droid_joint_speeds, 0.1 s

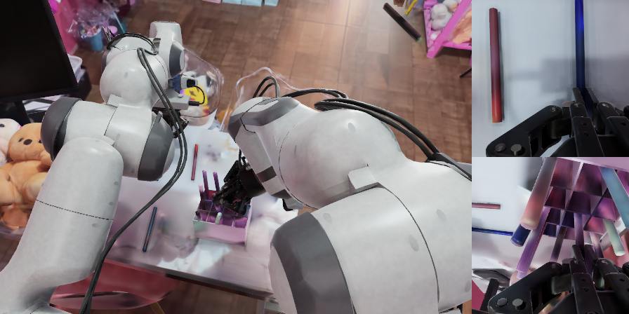R joints 61 11 -31 -135 74 137 -134, 420 100 135, -7 64 -77, -98 -20 -7, 9. L joints -4 62 17 -61 -15 93 5, 632 320 15, -47 -5 -88, -11 99 1, 9. Camera -89 -66 969, 60 15 -79, 24 -97 0

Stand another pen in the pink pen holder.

[0.00, 0.00, 0.01, -0.01, 0.03, 0.03, 0.00, 1.00, -0.19, -0.76, 0.02, -0.95, 0.13, 0.61, 0.27, 1.00]
